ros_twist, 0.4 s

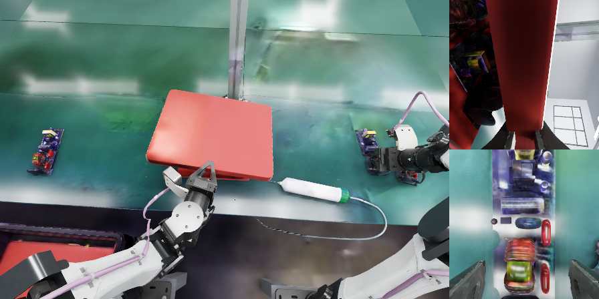R 402 -481 46, 40 4 -92, 9 -100 -1, 64. L 304 50 149, 96 -21 -19, 17 -12 98, 10. Camera 91 0 696, 44 2 -90, 5 -100 0

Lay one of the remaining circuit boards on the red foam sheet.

right_twist: {linear: {x: 0.000, y: 0.000, z: 0.000}, angular: {x: 0.00, y: 0.00, z: 0.00}}
right_gripper: {position: 0.064}
left_twist: {linear: {x: 0.005, y: -0.017, z: -0.018}, angular: {x: 0.02, y: 0.08, z: 0.07}}
left_gripper: {position: 0.000}
